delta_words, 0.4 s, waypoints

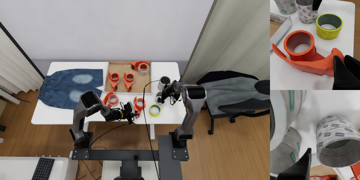R 215 986 484, -26 95 15, -49 0 -87, 99. L 18 974 337, 77 57 27, 34 0 -94, 12. Camera 1061, 1 88 48, 100 -1 0

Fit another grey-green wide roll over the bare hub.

R right 4 up 40 away 4 tipaway 1 ccw 2 tipright 1 open 1 L left 1 down 2 tipnear 1 tipleft 2
